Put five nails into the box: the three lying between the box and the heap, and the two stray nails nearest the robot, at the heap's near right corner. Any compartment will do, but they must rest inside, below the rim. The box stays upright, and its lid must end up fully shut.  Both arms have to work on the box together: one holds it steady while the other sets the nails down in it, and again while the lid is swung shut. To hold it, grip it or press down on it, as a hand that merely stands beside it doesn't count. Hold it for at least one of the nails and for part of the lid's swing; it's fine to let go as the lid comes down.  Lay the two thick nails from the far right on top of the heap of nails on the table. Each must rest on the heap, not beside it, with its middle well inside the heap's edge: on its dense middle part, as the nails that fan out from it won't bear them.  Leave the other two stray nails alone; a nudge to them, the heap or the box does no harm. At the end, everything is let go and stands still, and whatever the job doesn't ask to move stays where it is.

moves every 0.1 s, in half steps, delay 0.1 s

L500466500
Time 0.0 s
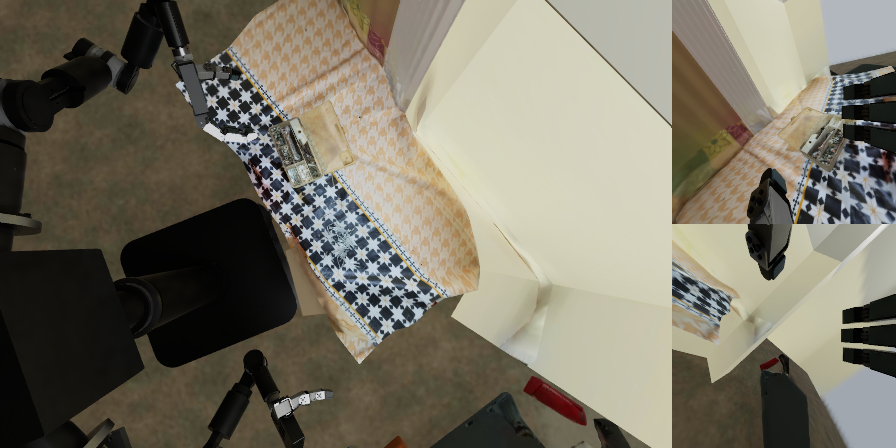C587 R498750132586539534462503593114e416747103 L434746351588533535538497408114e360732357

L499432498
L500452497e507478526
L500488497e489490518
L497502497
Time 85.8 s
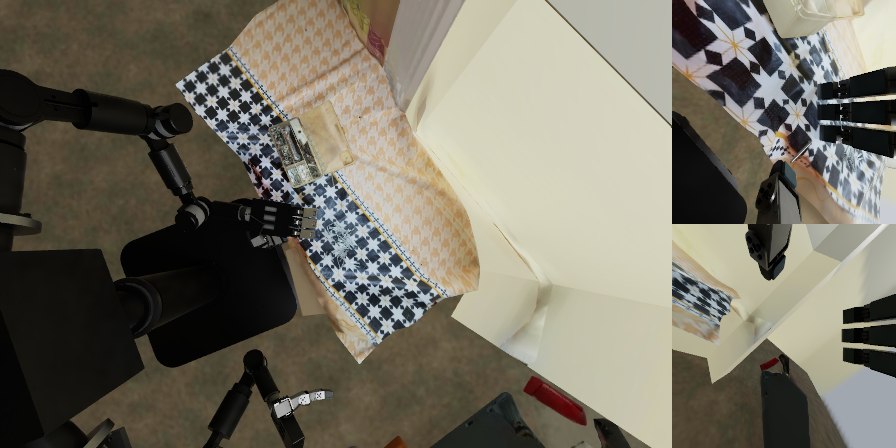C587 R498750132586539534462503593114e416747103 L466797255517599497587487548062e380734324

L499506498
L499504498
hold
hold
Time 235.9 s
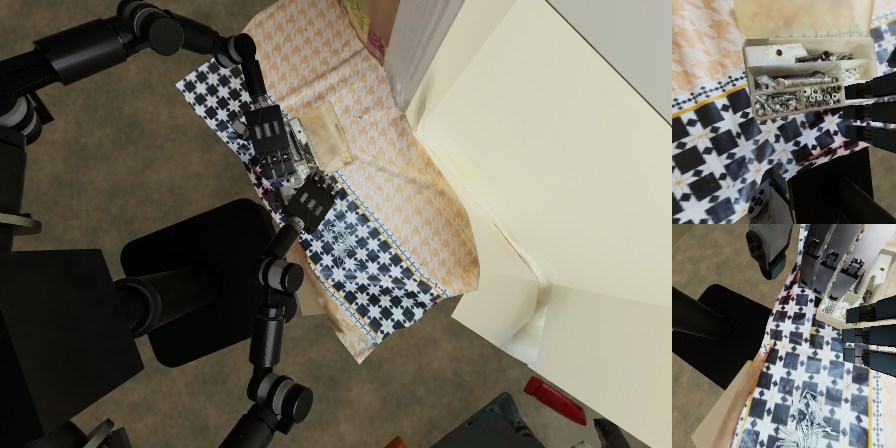C587 R463770279443580481422440483114e459713164 L440785323481595524577529443114e396687366

L497496505
L498496507
L500496506
L500496503
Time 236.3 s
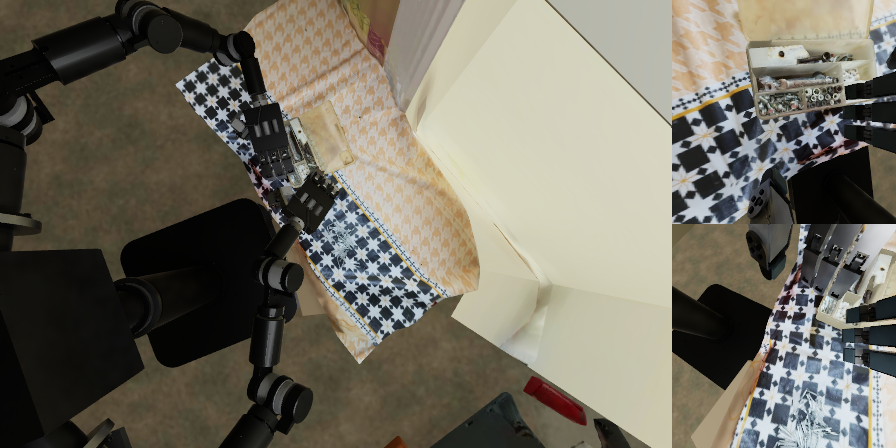C587 R463770279443580481422440483114e459713164 L440784324482595524577529443114e395686367

hold
hold
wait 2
L502502496499500498500
L503502492
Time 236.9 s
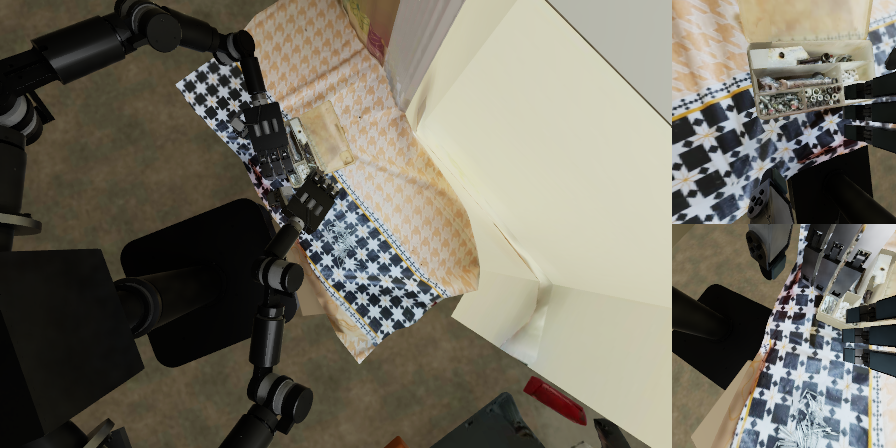C587 R463770279443580481422440483114e459713164 L440784324482595524577529443114e395686367

L503502492497502500500
L502500496
L500500494
L502502493
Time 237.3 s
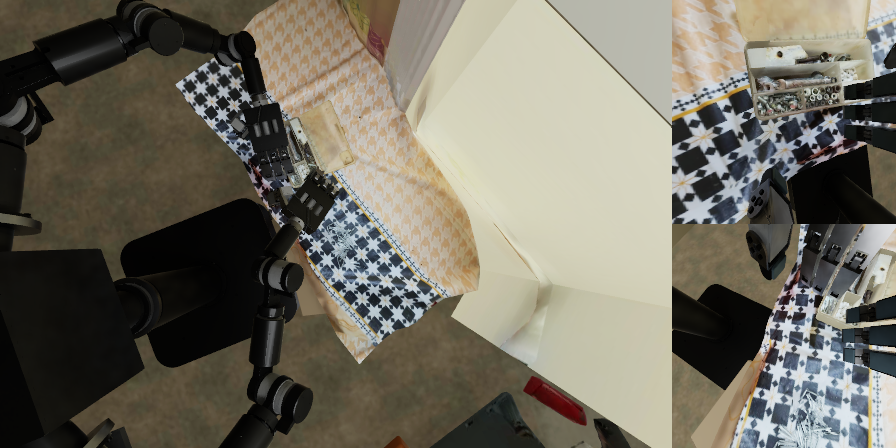C587 R463770279443580481422440483114e459713164 L440784323482596523576528442114e396687366

L503502495
L502500496
L500502497
L502504499
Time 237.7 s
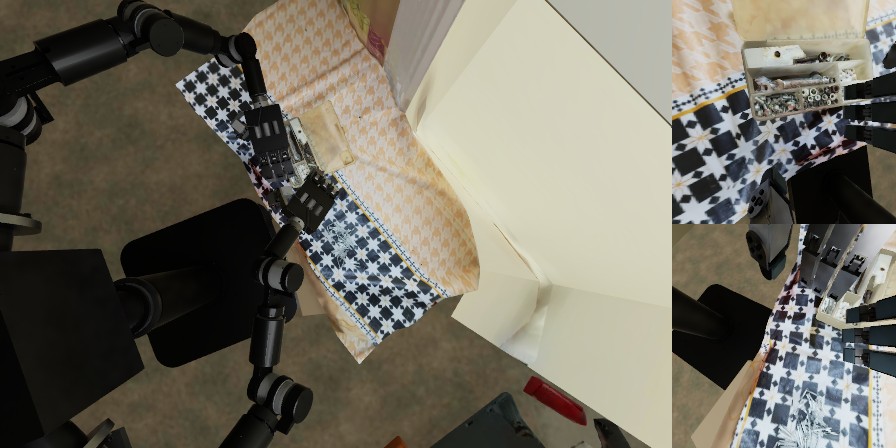C587 R463770279443580481422440483114e459713164 L440784322483596523576528442114e396687366

L500506500
L500504500
L500504500
hold
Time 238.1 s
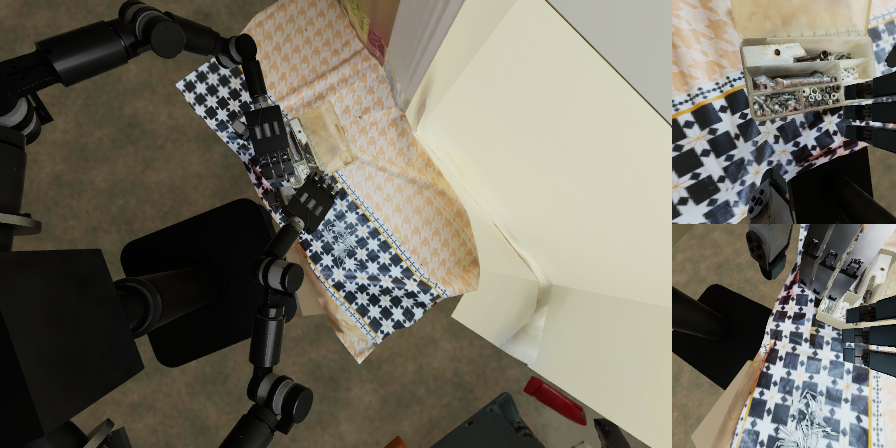C587 R463770279443580481422440483114e459713164 L440785322482596523576528442114e396688365

L498502501
L498502504
hold
L497500503
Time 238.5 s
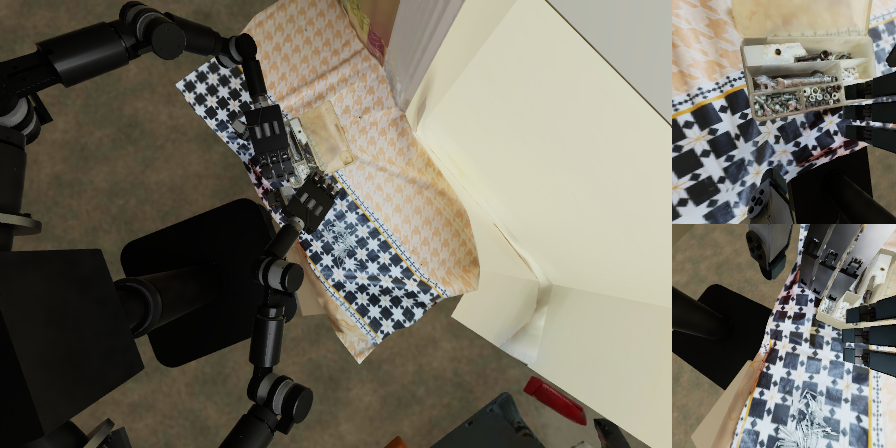C587 R463770279443580481422440483114e459713164 L440786323483596523576528442114e396689365

L497500503
L498500504
L498500504
hold
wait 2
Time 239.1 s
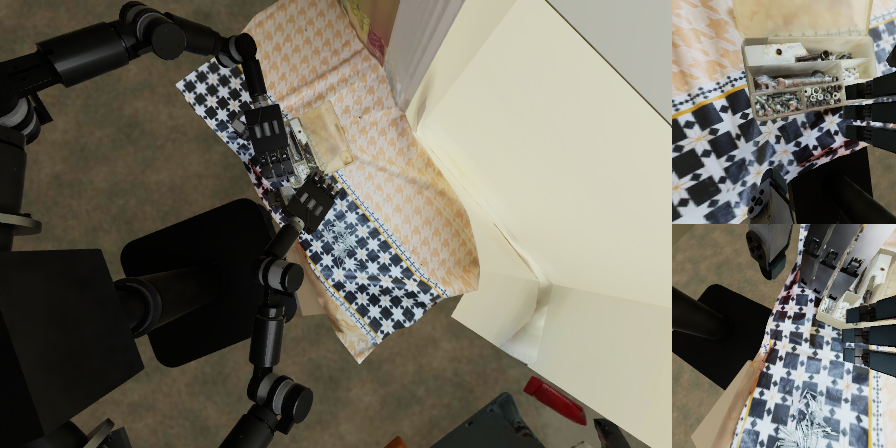C587 R463770279443580481422440483114e459713164 L440786323483596523576528442114e396689365

hold
L498500501
L498498504501498502500
hold
L498500504
L498500504
L498498504
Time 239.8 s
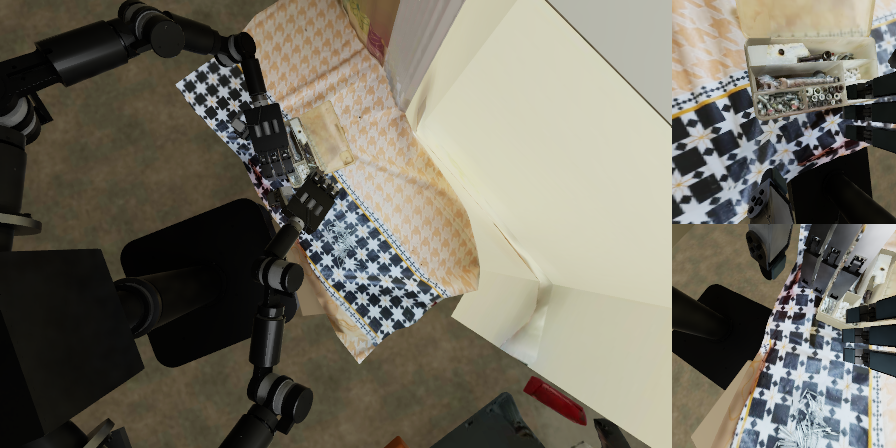C587 R463770279443580481422440483114e459713164 L440785323482596523577528442114e395689366

L498498504
L498498504
L498498504
hold
